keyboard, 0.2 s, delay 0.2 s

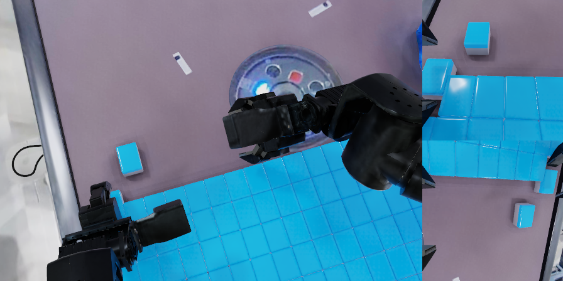R 53 837 306, -53 84 14, -24 -30 93, 66. L -172 881 185, -11 86 50, 26 51 -82, 66. Camera 925, 0 94 33, 100 0 0

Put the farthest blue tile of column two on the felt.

L> a1 f4 k9 l4
